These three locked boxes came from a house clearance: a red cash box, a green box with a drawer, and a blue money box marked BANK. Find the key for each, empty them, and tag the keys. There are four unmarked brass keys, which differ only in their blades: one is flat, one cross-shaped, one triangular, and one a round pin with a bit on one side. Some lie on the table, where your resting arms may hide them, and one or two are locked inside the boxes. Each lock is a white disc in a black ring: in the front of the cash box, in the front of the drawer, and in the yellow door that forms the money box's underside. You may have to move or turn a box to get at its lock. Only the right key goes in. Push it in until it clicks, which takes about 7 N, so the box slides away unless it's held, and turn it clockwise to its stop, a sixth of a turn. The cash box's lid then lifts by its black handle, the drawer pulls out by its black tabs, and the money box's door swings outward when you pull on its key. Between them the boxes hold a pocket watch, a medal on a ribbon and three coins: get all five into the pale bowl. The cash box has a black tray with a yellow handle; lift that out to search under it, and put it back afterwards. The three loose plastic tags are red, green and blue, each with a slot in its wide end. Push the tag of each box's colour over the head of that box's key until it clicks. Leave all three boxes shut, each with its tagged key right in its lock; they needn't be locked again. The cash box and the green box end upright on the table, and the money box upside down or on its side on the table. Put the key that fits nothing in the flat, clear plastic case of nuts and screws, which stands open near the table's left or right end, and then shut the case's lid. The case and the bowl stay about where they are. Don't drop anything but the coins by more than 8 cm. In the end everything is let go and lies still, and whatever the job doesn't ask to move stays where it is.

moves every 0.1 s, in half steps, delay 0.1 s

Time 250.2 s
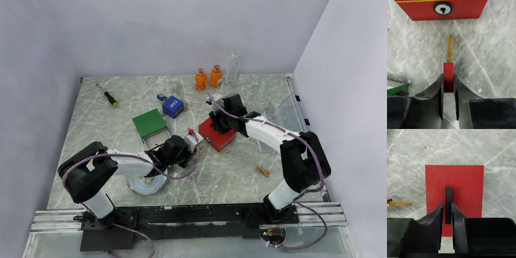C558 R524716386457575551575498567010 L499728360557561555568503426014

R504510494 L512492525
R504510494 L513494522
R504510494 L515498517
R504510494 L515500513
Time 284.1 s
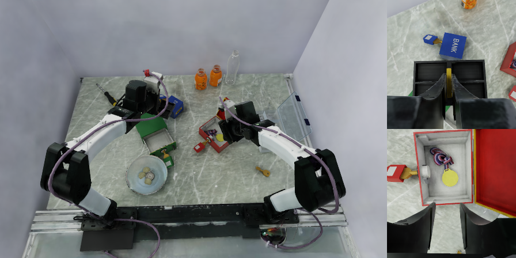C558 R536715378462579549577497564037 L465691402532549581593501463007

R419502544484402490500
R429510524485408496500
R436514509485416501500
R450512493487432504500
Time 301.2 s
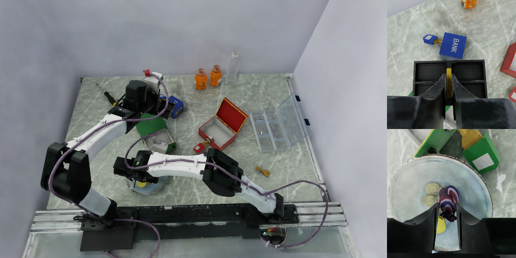C558 R459729337503586551595514471026 L465691402532549581593501463007

R503508523520506499490
R504500522520506499490
R506500522519506497490
R511500522518506496490
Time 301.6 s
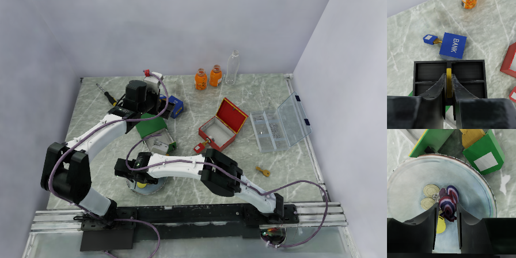C558 R458731338502586552594515470026 L465691402532549581593501463007

R511498522518506496490
R510498520516504497490
R510500515513502496490
R507500510512502496490
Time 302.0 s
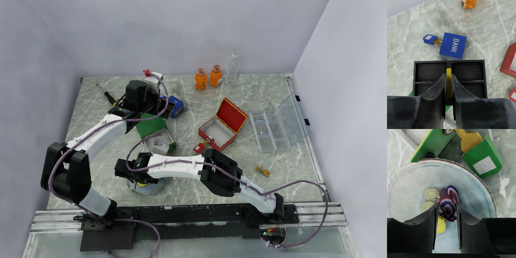C558 R459731339504583556594515469026 L465691402532549581593501463007

R502496508508500498490
R500496504
hold
hold
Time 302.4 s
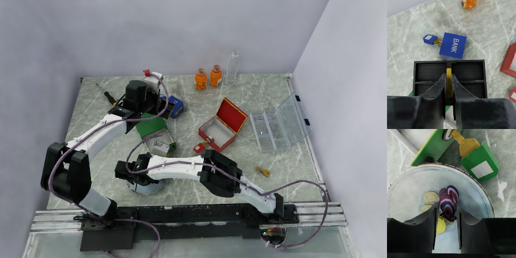C558 R459731340505581559594516470026 L465691402532549581593501463007

hold
hold
R500500500498500501514
R500500500498500501513
R499500498498500501513
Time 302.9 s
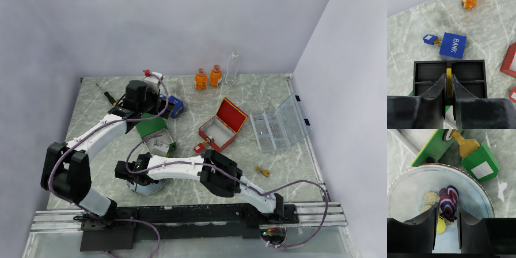C558 R459731340505581559594516470037 L465691402532549581593501463007

hold
R501476497
R501450497
R505414497497498499500
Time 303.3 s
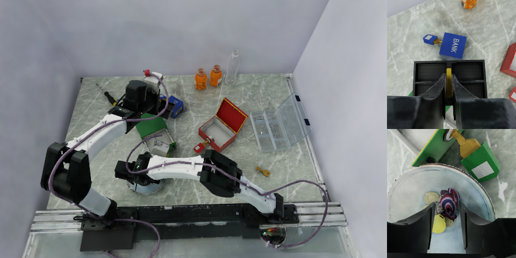C558 R459730340506581559594516470038 L465691402532549581593501463007

R508378498498496501500
R534370501496486500500
R569374500494474496500
R611380503490460494500
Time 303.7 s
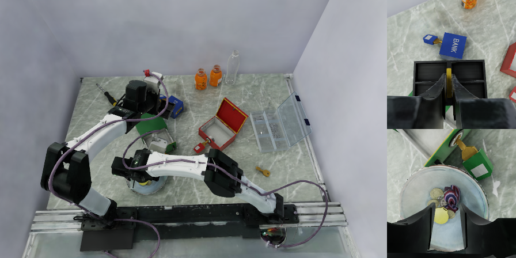C558 R462720340505581559596513474038 L465691402532549581593501463007

R634388510488450495500
R639410514487442495487
R633430512487434495487
R629454508486428494491 L522506496499504503494
